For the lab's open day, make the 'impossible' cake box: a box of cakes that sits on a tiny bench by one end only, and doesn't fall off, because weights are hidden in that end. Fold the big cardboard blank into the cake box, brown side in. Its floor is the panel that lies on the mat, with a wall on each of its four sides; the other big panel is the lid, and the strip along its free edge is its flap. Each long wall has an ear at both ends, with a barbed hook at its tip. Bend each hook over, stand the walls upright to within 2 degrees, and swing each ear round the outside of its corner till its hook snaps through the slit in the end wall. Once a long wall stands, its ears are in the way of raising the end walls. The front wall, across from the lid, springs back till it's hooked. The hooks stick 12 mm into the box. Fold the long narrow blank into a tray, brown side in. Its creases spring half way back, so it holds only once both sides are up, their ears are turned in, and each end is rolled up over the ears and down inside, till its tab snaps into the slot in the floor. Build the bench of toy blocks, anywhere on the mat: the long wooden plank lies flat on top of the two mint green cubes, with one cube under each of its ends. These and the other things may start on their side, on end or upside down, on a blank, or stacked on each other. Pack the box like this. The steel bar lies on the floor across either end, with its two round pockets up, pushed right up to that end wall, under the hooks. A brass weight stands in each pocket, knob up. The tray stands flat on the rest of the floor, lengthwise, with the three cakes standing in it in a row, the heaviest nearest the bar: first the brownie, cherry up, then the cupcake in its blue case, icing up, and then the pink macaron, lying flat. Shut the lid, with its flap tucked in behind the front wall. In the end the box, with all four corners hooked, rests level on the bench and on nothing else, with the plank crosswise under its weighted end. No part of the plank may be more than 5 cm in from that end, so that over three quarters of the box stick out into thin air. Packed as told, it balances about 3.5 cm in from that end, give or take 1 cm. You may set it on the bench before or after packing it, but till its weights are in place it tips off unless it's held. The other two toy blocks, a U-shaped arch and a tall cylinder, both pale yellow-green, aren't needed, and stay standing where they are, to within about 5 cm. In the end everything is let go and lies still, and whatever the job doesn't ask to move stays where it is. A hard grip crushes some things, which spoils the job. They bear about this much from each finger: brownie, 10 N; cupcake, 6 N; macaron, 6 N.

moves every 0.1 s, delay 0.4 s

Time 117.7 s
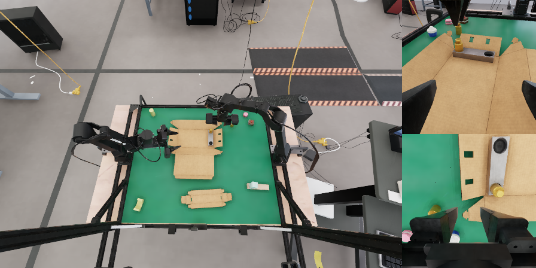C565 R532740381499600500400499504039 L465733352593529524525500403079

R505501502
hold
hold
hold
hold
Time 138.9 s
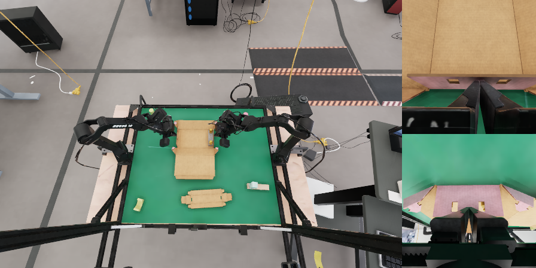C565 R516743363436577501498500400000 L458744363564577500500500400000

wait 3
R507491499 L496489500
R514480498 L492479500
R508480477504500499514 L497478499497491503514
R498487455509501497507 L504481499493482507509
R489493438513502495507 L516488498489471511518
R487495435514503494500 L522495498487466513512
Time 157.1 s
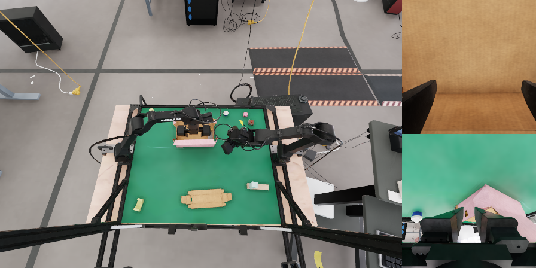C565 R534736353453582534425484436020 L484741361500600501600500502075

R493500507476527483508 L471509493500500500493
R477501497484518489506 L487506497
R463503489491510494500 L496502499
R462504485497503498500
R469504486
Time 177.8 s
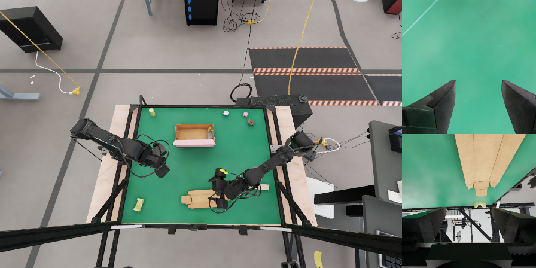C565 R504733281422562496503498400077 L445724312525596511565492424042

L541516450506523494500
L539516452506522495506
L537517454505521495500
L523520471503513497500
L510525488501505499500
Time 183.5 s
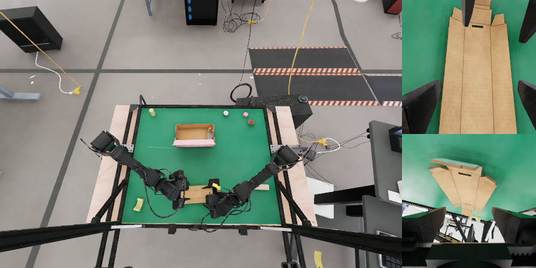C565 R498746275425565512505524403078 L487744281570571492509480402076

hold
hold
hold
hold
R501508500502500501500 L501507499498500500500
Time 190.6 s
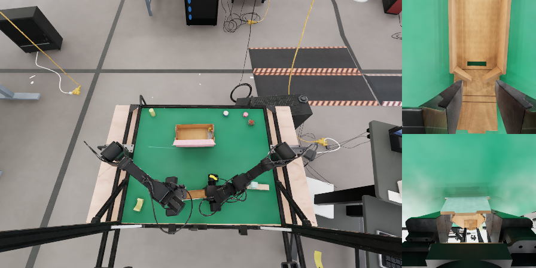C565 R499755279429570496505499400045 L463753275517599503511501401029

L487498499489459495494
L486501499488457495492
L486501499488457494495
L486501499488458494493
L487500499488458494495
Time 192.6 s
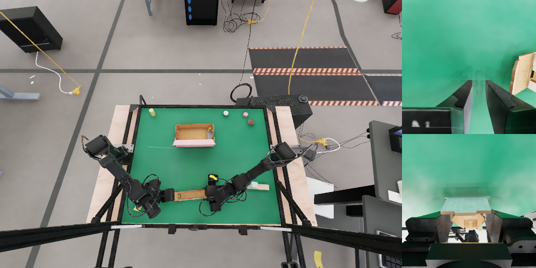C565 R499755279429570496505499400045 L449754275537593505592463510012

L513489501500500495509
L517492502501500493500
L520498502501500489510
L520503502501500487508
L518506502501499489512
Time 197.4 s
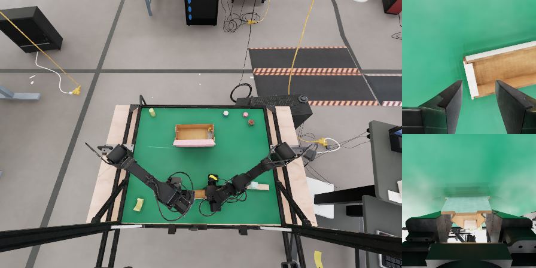C565 R499755279429570495506499400045 L469746277517598514596487476034

R522495502502498471500 L509501500517535487511
R525495501502498467500 L509500500517534487507
R524494500502498469500 L508501500517534487510
R522495501502498473500 L508501500517534487507
R512497501501498485500 L506505499512526491505
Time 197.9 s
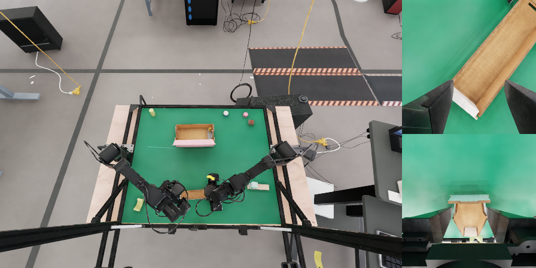C565 R503755280444583497506500400057 L473746277545587521564484425048

R503498500500499495500 L504509499508516494500
L502514500503506497500
L501517500
L500518500
L499518500
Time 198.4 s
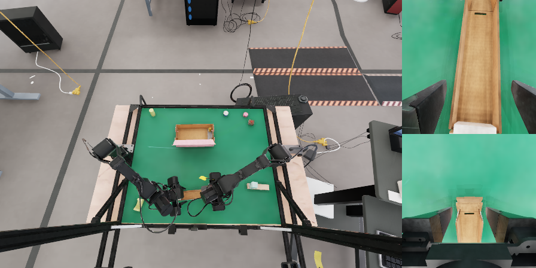C565 R513753280483599498509499400057 L476748277569572510515500401060

L499511500500500500480
L500503500500500500480
L500500500500500500488
hold
hold
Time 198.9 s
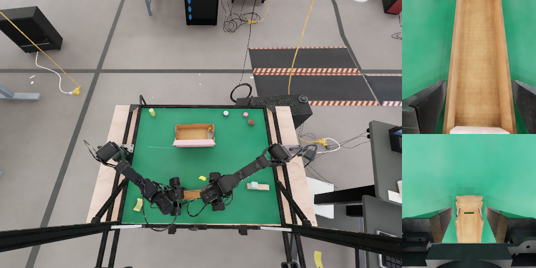C565 R512753280483598498509499400057 L477756277570571508511501401057

hold
L500500500500500500506
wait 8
R499500499
R501500499500500500460
R500500499500500500460
R500501500500500500466
R499499500500500500485
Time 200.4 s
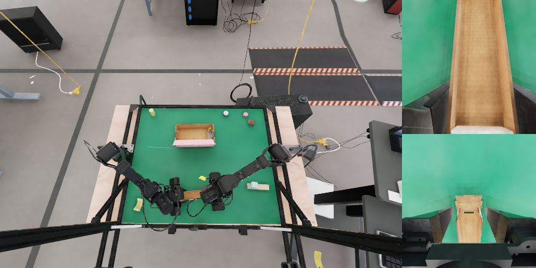C565 R512753280483598498509499400057 L477756277570571508511501401045

R500501500500501500494
hold
hold
hold
hold
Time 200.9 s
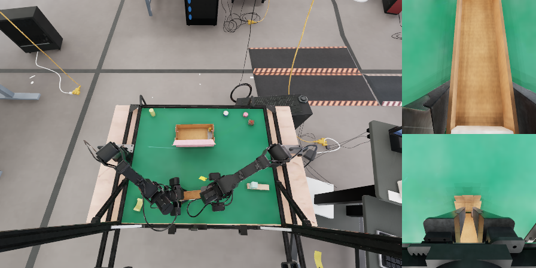C565 R512753280483598498509499400012 L477756277570571508511501401045

R500500500500500500519
R500500500500500500519
R500500500500500500512
hold
hold
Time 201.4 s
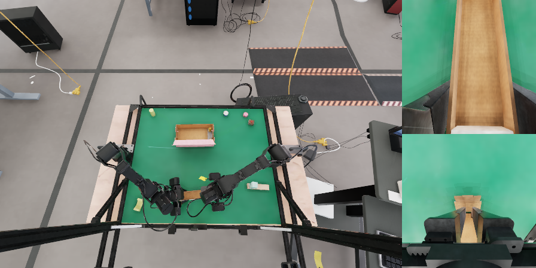C565 R512753280483598498509499400014 L477756277570571508511501401045

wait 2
R501489500
R502478500
R506478500496513501500
R510485501492526502500
R513493502489536502494
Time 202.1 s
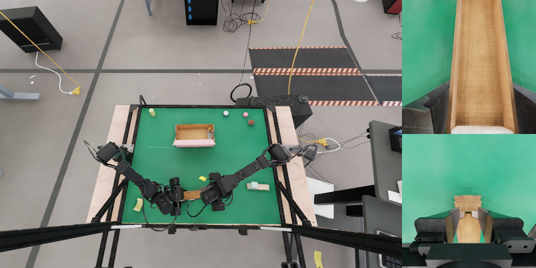C565 R512752280483598498509499400029 L477756277570571508511501401045

R514498502487540502494
R514501502486542502492
R514501501486543503495
R514501501487542503493
R514500501487542503495
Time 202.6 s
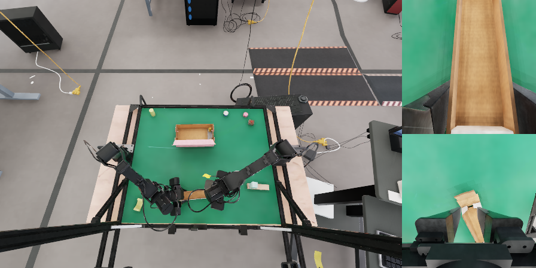C565 R516745281478597495472489405026 L477756277570571508511501401045

R514501502486543502493
R514500502486543503495
R510508501491530502500
R506516501495518501500
R502522501498507500500
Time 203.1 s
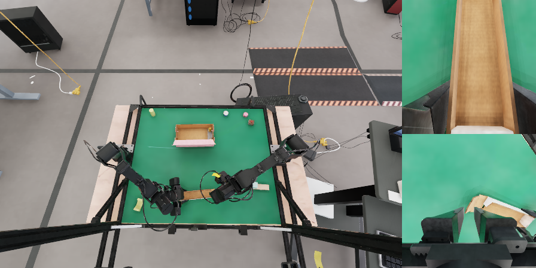C565 R524745281467594493414467461014 L477756277570571508511501401045

R501523501
R500514500
R500505500
hold
hold
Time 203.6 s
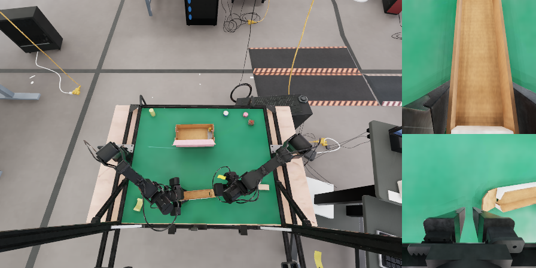C565 R527752281463593496408463493012 L477756277570571508511501401045

hold
R495497500500500500504
R489493499
R488488499500500501511
R489486499500500502509
R487489499499500505509
R483491498499500508505
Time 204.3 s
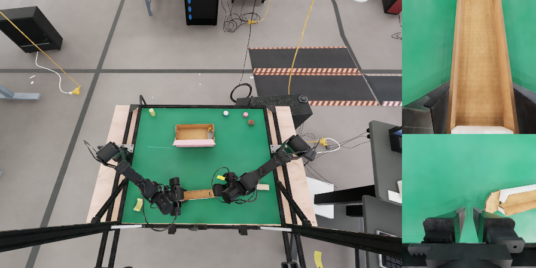C565 R526753281463593496408462492014 L477756277570571508511501401045

R481497498499500511510
R481502498499500513508
R482506499499500511513
R484506499499500509509
R486503499500500505505
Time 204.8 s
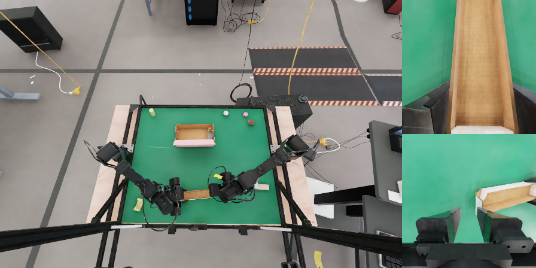C565 R519749281455589495411455493028 L477756277570571508511501401045

R488501499
R488496499
R489494499
R491493499
R492494499500500499500
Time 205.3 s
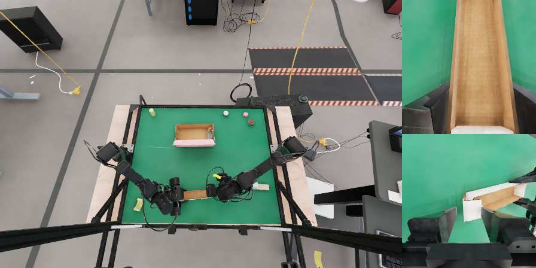C565 R510751280443582494419442493041 L477756277570571508511501401045

R496498500500500492488
R500501500501500486488
R503505500502500477488
R502508500503500472494
R502509501503500473491
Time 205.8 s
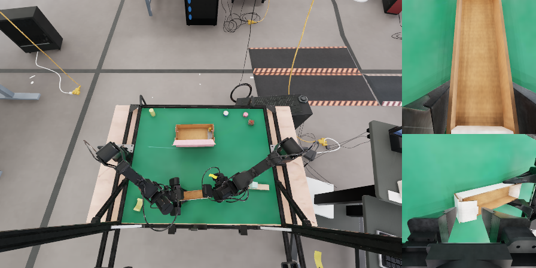C565 R506749280445583494417445493040 L477756277570571508511501401045

R503511501502499475494
R503507500501500484490
R502504500501500492493
R503502500501500497490
R502501500500500498492
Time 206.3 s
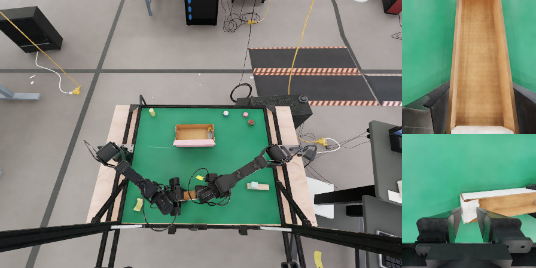C565 R507752280482598498402482492023 L477756277570571508511501401045

R502501500500500498487
R502501501500500498490
R501501500500500499493
R500500500500500500493
R500501500500500500493
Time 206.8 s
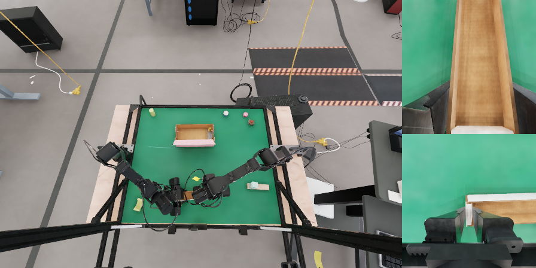C565 R509754280495600499401495491008 L476756277570571508511501401045

hold
hold
hold
R500500500500500500514
R500500500500500499513
R500500500500500500510
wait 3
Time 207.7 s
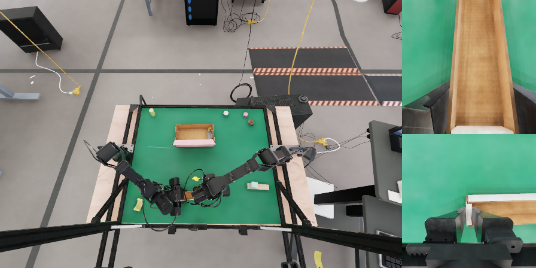C565 R509754280496600499400496491014 L477756277570571508511501401045

R500496500500500499500
R500494500500500498500
R500493500500500497500
R501494501
R501496500500500498481
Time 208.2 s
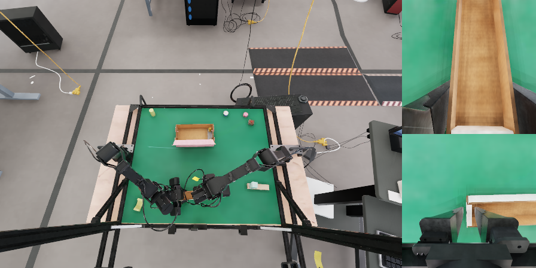C565 R508754280496600498400496491019 L477756277570571508511501401045

R500499500500500499481
R500500500501500500491
R501501500501500500493
R500501500500500500493
R500501500500500500493
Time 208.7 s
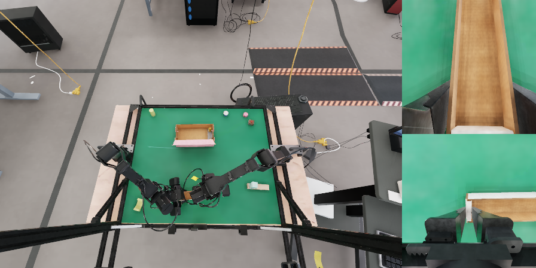C565 R509751280500600499400500491008 L477756277570571508511501401045

L500500500500500500518
L500500500500500500518
L500500500500500500512
hold
hold
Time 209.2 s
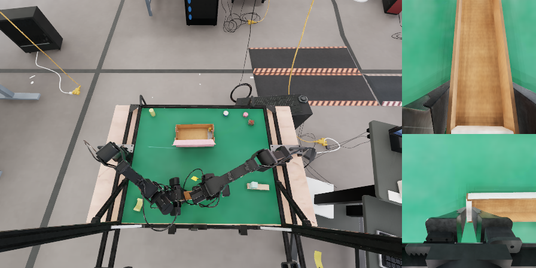C565 R509751280500600499400500491008 L477756277570571508511501401047

hold
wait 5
R500487500 L500489500
R501476500 L500478500
R501457503 L499465503
R501445507 L498458506
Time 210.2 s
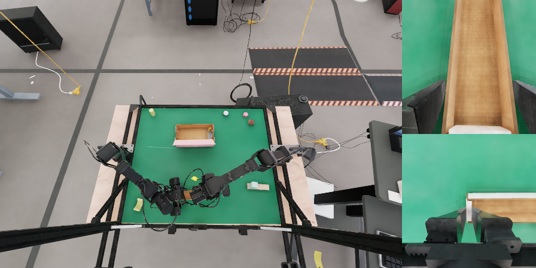C565 R509751280500600499400500491008 L477756277570571508511501401062

R498445521499500509493 L488467527501498496500
R497450535499501517493 L479479547502496493500
R495457546498501522493 L475486558502495493506
R496459551498501523493 L476483557502495493506
R496460553498501523493 L475483556502495492507
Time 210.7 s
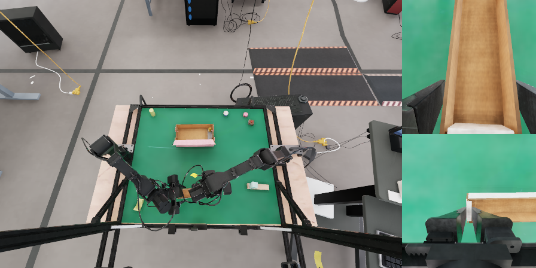C565 R509733282498600499400498492008 L476742279571570509512500401062

R496460553498502523493 L475484556502495492500
R496462554498501523493 L475484557502496492505
R496466556499501523493 L476483556502496492500
R497472558503502515493 L475483555502496492505
R498476561507504507493 L475483555502496493500
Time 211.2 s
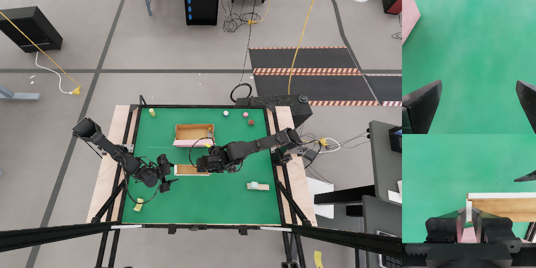C565 R507710309459591496409459495008 L462732310579559518521502402070

R498481563509505502493 L476484554502496493505
R498484564510505500493 L477484552502496493500
R498491561510505500493 L482487541501497494500
R498496558509505500493 L486489530501498495500
R498504541507503498493 L493495514
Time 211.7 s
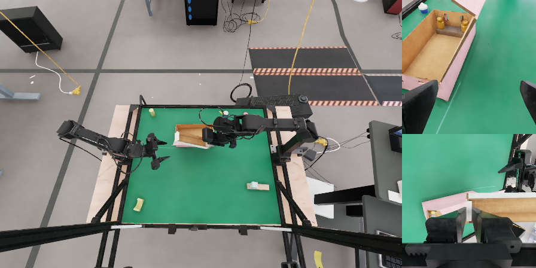C565 R506698335440580502420440496008 L451724336584548526529501404076

R499508526504502497493 L498498504
R499511513501501495493
R500511509498500493493
R500511506497500492493
R501512505497500491493
